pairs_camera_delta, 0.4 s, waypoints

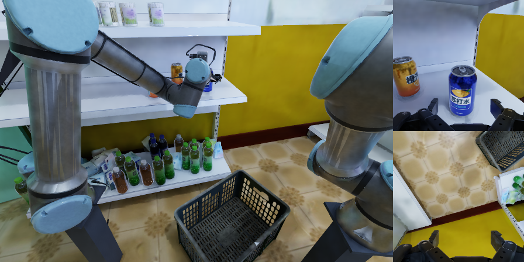R 623 -249 642, 4 45 89, -99 -6 8, 88. L 41 -245 858, 13 -19 97, 99 8 -12, 88. Camera 1086, 0 -82 -57

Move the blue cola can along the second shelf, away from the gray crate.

L: position x=+9 y=-25 z=+74 rotation rx=-0.1 ry=-0.2 rz=+0.2
